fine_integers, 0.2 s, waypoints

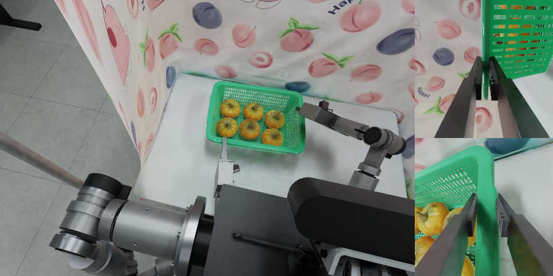R 537 -83 131, 61 42 -67, 9 -88 -47, 17. L 333 166 149, 99 16 -2, -2 5 -100, 7. Camera -19 142 890, 43 10 -90, 23 -97 0
53688,-8300,13068,-24938,1050,-8926,1722,33283,16628,14859,-12612,11253,-10432,680

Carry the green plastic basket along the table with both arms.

53875,-7940,13009,-24944,1001,-8926,0,33412,16926,14941,-12548,11274,-10396,0
